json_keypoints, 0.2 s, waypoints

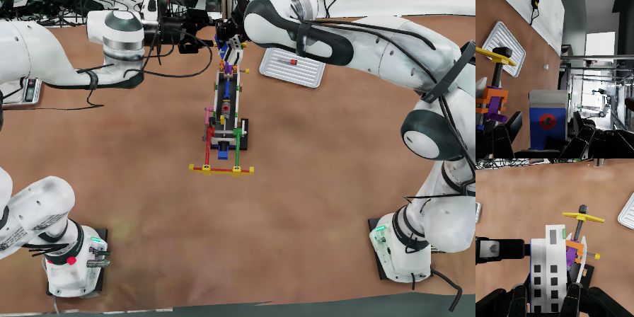R 494 10 402, 17 36 -92, 21 -92 -33, 45. L 530 49 406, 22 -92 -33, 9 -32 94, 74. Camera -271 20 1221, 43 -2 -90, -4 -100 0
{"right": {"points": [473.0, -33.6, 512.0, 487.1, 39.8, 412.7, 500.5, -19.7, 391.6]}, "left": {"points": [503.6, 159.6, 445.5, 534.6, 34.6, 450.3, 525.8, 64.4, 361.5]}}

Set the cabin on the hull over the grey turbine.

{"right": {"points": [472.9, -33.6, 512.0, 491.1, 21.6, 406.3, 496.3, -1.5, 398.1]}, "left": {"points": [512.3, 143.1, 440.0, 543.7, 18.2, 446.7, 536.3, 47.4, 357.0]}}
